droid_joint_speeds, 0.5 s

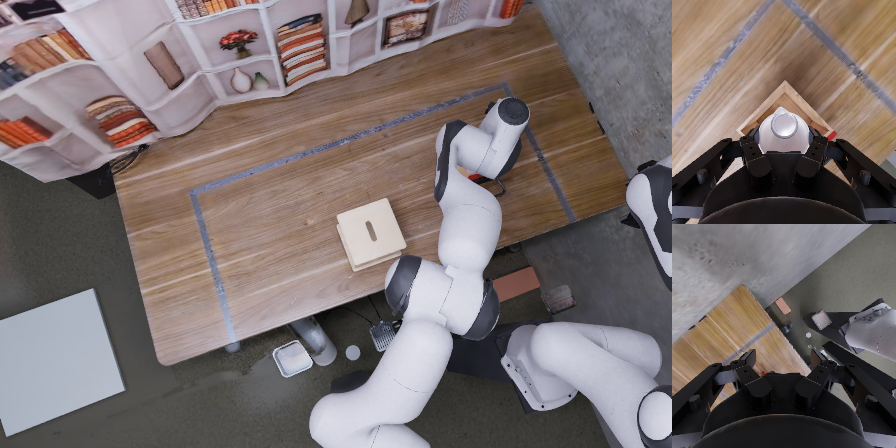R joints -26 -35 -15 -149 -9 114 48, 267 -496 309, 0 1 -100, -79 61 1, 85. L joints -46 54 1 -67 -2 129 -42, 561 -320 100, 10 -11 -99, -74 -67 0, 68. Camera 188 254 1396, 23 -9 -97, -34 -94 0

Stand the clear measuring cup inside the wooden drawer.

[0.00, 0.00, 0.00, 0.00, 0.00, 0.00, 0.00, 0.00, 0.00, 0.01, 0.00, 0.00, 0.00, 0.00, 0.00, 0.67]
